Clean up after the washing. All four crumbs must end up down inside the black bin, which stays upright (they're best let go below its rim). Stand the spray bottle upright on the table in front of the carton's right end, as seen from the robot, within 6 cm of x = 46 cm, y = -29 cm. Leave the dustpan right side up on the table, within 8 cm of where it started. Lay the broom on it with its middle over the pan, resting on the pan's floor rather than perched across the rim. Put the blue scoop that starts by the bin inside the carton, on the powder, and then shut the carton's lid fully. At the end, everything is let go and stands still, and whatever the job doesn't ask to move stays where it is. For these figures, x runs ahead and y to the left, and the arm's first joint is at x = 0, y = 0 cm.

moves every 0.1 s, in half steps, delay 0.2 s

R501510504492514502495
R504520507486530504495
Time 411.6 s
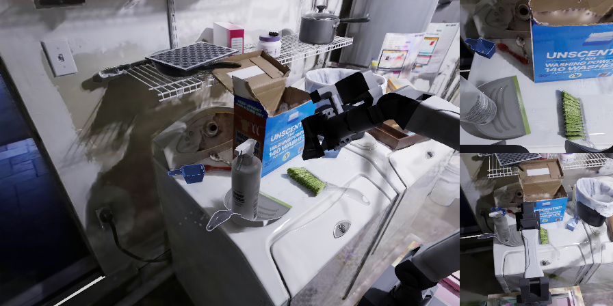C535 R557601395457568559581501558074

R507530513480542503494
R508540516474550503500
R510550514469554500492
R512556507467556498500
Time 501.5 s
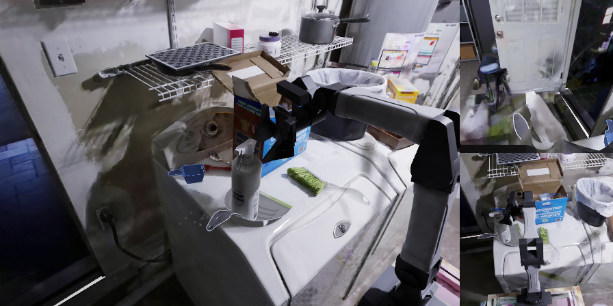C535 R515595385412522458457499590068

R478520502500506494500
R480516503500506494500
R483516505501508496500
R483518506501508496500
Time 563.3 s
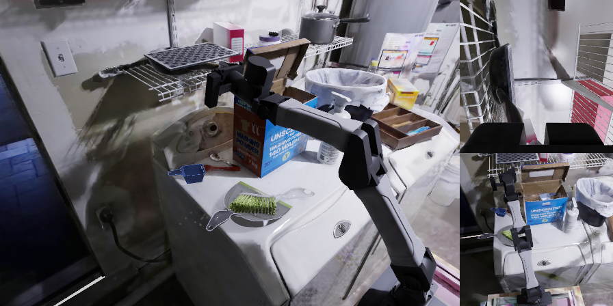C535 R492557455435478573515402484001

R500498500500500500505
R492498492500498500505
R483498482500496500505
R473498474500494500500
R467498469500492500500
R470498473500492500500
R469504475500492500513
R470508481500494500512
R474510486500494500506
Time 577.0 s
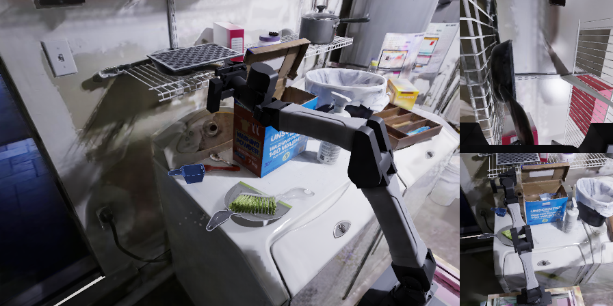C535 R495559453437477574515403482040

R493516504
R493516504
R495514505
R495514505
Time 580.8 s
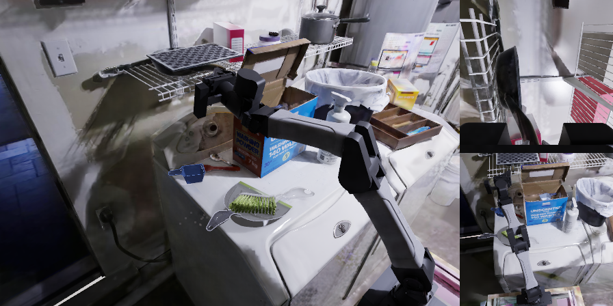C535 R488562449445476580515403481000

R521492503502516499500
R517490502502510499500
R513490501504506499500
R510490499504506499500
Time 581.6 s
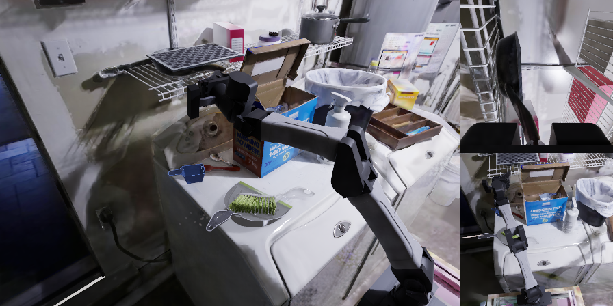C535 R490562449453477585511403479006

R499494498
R499494498
R499494498
R500496500
hold
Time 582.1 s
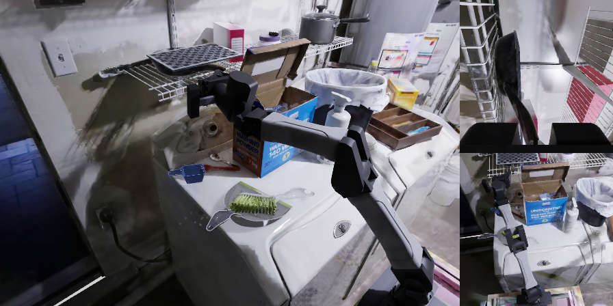C535 R490562449453476585511403479006

hold
hold
hold
hold
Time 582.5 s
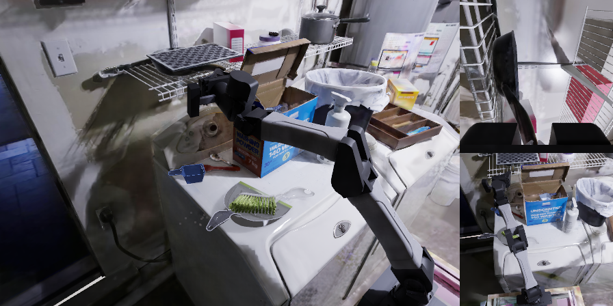C535 R490561448454475585512403478006

R505504511
R512504524
R521504532
R529502540
R533502541498502501500
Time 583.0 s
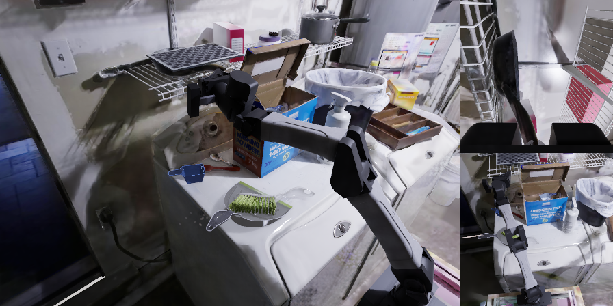C535 R492562451455475586511403478006

R533502541498502501500
R533502539498504501500
R532504537498504499500
R529504532498504499500
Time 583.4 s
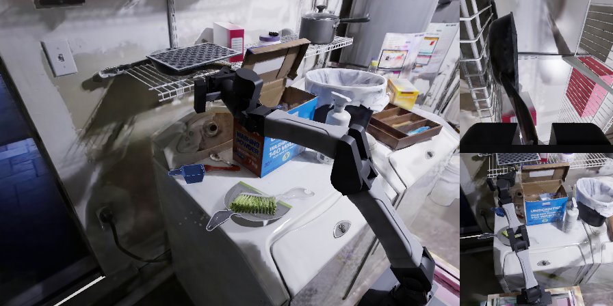C535 R497561456458475587511403477006

R526506528
R533502514499516498500
R542500502501528498500
R555496488501540496494
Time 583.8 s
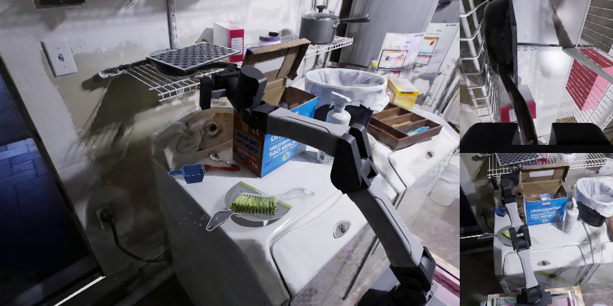C535 R501561460461474588510403476006

R566494477501550496494
R571502465492552494500
R584508458484554496500
R595516453474550494500
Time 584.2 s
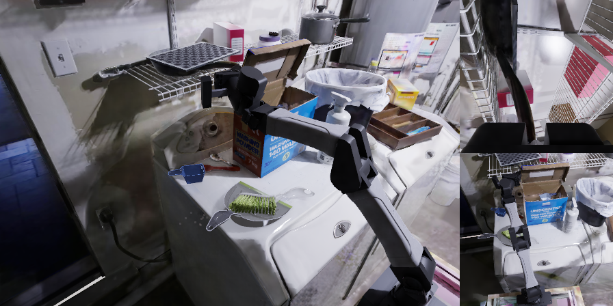C535 R507561458477474594504404474000

R603512444466546496500
R609516441458540498500
R611524440453534504500
R607532443454528506500
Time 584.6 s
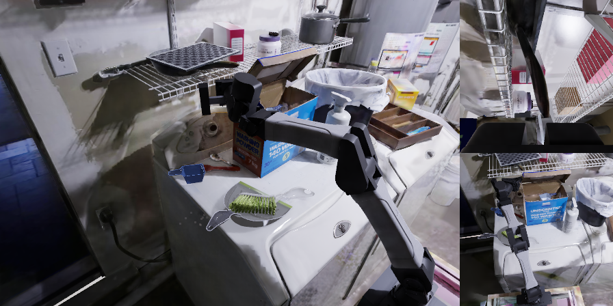C535 R512568452491488599495401487000

R600536449456524505500
R586538459462520504500
R574542466465518501500
R571538471470518497500
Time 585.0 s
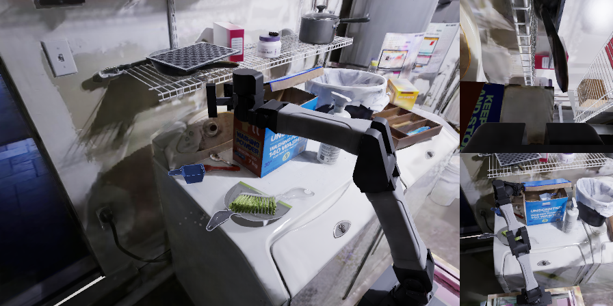C535 R519574446497507600497400507000

R568526474475516498500
R566514477481514499500
R559502481485512500500
R553496482490510501500
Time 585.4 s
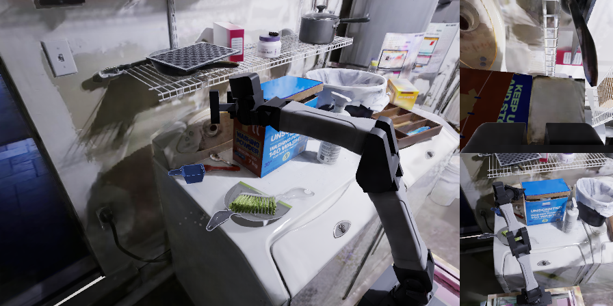C535 R523582444501520598497402520000

R547500482489508499500
R543504483487506499500
R541510483487506497500
R541514483484506496500
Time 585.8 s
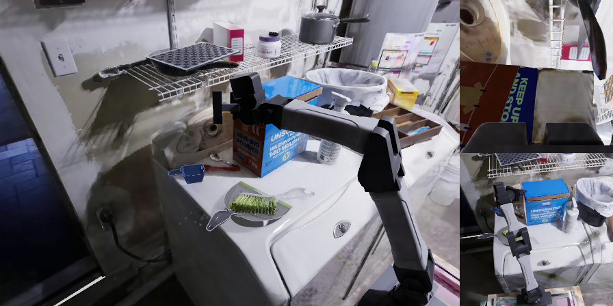C535 R524582443502521598499402521000

R539512484486506493500
R540512486486504493500
R538512486485504491500
R538512486485504491500
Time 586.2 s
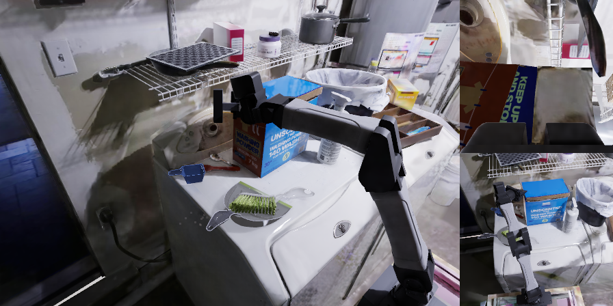C535 R524582443502522598501402522000

R538512486487504491500
R538512486487504491500
R534512487487504491500
R525512492489504490500
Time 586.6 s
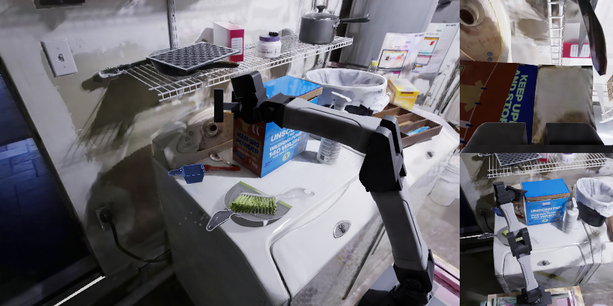C535 R526582443502523597501403523000

R513512495494502491500
R507512496496500493500
R503512497496500493500
R504512499497500495500
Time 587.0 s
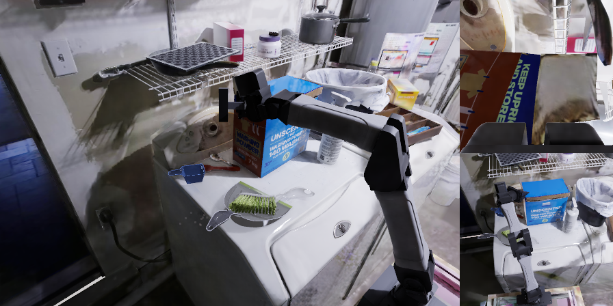C535 R529582441504526596500403526000

R500512500
R500510500
R500510500
R500510500
R500510500
R500510500
R500510500
R500510500
R500510500
R500510500
R500486500
R501462498
R510450475497494511514
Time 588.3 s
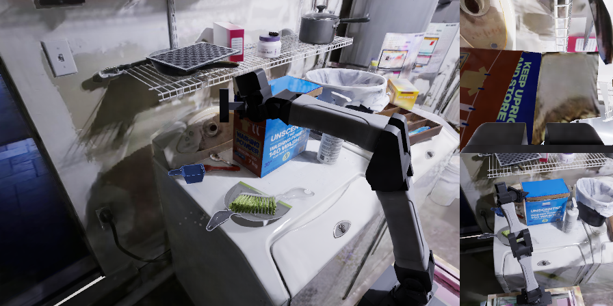C535 R529582441504526596499404527000

R514440457502488531507
R515442436505482550509
R518444419503476559500
R506436426506472573511
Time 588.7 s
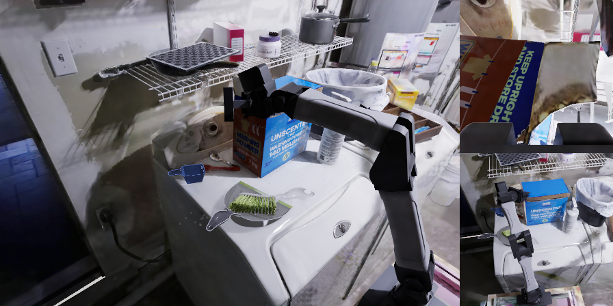C535 R537581434503534594499406534006

R499444434505470577500
R486458452504468580506
R479466466505468583500
R476470486506468585500
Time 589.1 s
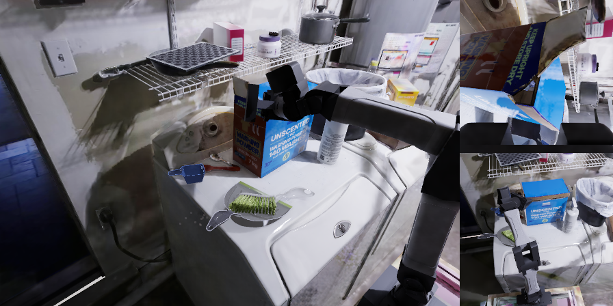C535 R545582423491539592513409540014

R477472498506470587500
R473472509506468587500
R467470517508468587500
R462470522508466587500
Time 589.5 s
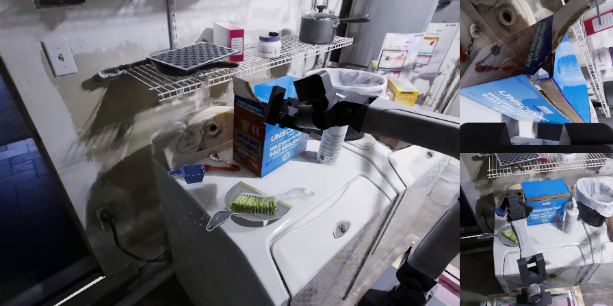C535 R552592420476544587533420550016

R459468525509464584500
R458468528509464584500
R458464528511464584500
R456462530513464581500
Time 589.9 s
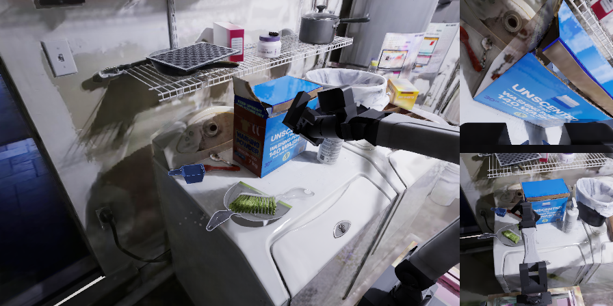C535 R558607423459545579553441561016

R456460530514462579500
R455458532516462577500
R454462537517464572500
R449454534521466557500
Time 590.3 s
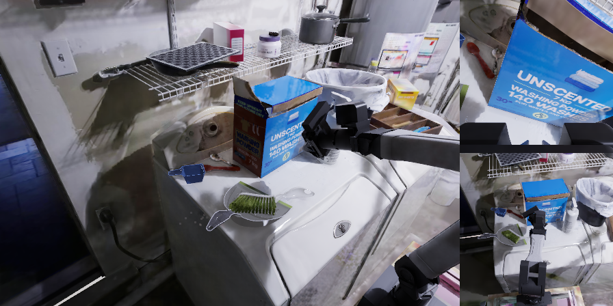C535 R562618425443538573565466568016

R449466534517468549500
R453472535516468547500
R460474537518472545500
R468490537517474541500
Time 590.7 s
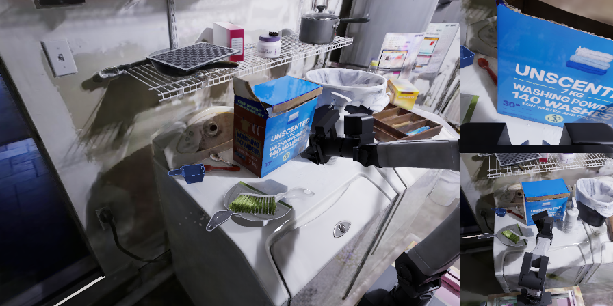C535 R561625428433532567565483574016

R466494536518474539500
R464492538520474536500
R462496539523476531500
R461494535527478526500
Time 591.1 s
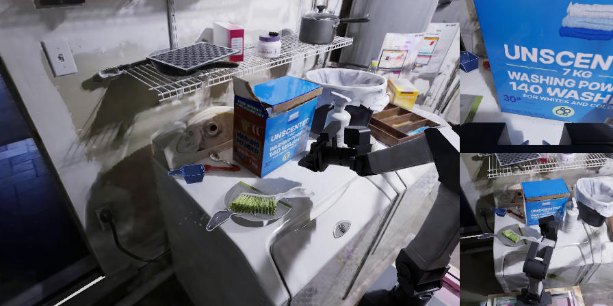C535 R561640431426529560564503577016

R461488533531480523500
R466468529534482518500
R469460531537486515500
R469456531538488513500
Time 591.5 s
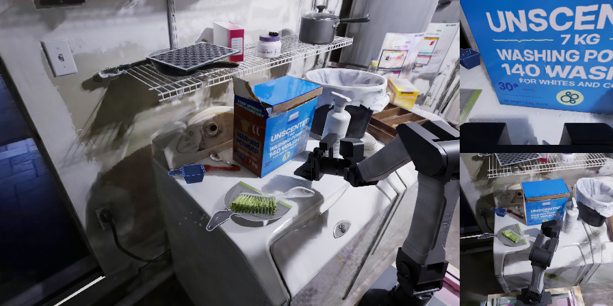C535 R560649432422526557561510579016

R470464528536488511500
R469470525534488510500
R471466522531488508500
R469462523533488508500
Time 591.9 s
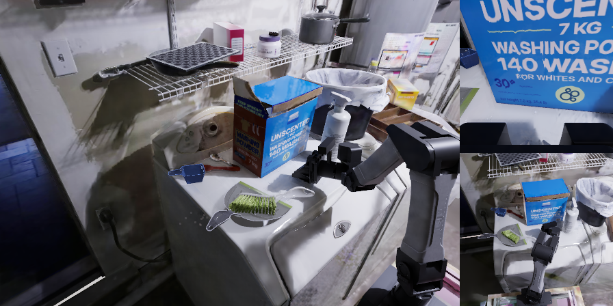C535 R559652433422524557561509579016

R471464522531488508500
R471470522529490507500
R472476520527490508500
R473476517524490506500
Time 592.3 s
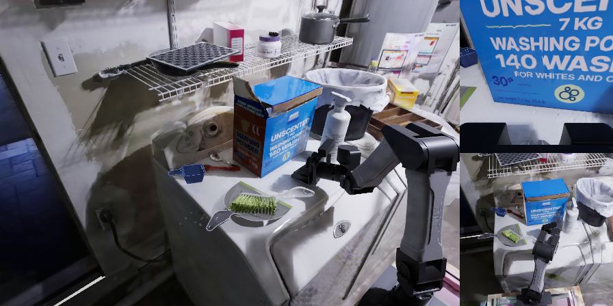C535 R559653435421520558560506580016

R473476515522490507500
R474476513520490505500
R474476513518492506500
R474476513517492504500
